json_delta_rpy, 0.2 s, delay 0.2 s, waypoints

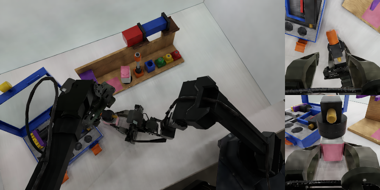R 358 34 34, 68 68 -28, 70 -72 -4, 38. L 369 54 145, -1 1 -100, 46 -89 -1, 55. Camera 153 15 763, 31 -17 -94, -51 -86 -1

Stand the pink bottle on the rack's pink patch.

{"right": {"position": {"x": 7.6, "y": -6.8, "z": 16.0}, "rotation": {"roll": 0.0, "pitch": 0.1, "yaw": -7.2}, "grip": 0.00}, "left": {"position": {"x": 14.7, "y": 16.9, "z": 6.0}, "rotation": {"roll": 1.4, "pitch": -0.9, "yaw": -14.0}}}
